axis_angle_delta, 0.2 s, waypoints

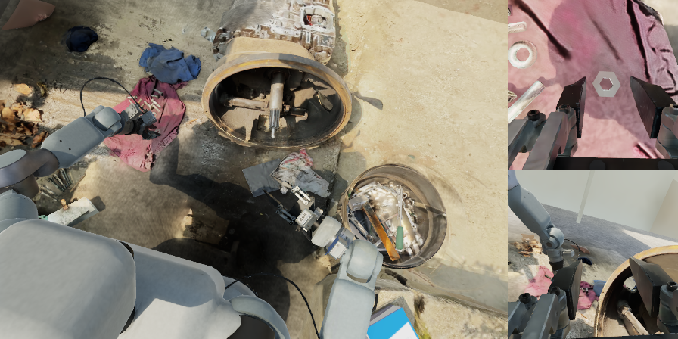R 320 -185 480, 42 91 0, 85 -39 36, 43. L 506 328 29, 29 -25 -92, -64 -77 0, 38. Camera 138 -189 1389, 23 6 -97, 27 -96 0

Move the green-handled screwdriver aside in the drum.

right rotation: -0.65 0.59 -0.48 0.1; gripper: 4.4
left position: -0.1 0.0 0.4; rotation: 0.87 0.35 0.36 0.2; gripper: 3.8
